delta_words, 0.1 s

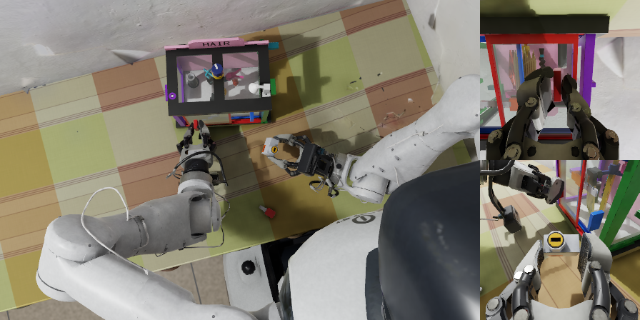R 74 1087 122, -94 10 32, 32 0 95, 45. L -117 1104 175, -5 49 87, -100 0 -6, 10. Camera 1185, -1 100 8, 100 1 0

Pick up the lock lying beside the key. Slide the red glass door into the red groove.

R right 0 close 45 L left 1 down 1 away 1 tipaway 0 close 10
